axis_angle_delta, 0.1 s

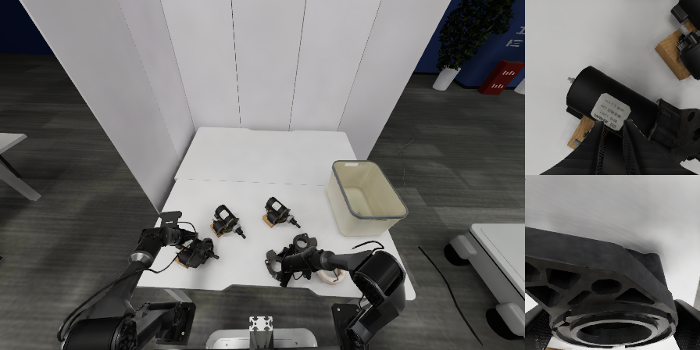R 208 -57 41, 16 49 -86, -96 27 -3, 82. L 256 340 165, 45 6 -89, 13 -99 0, 13. Camera -99 9 913, 69 3 -72, 5 -100 2

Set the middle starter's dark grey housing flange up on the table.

right position: -0.7 0.0 -0.4; rotation: 0.04 0.85 0.52 1.9; gripper: 4.2
left gripper: 1.2
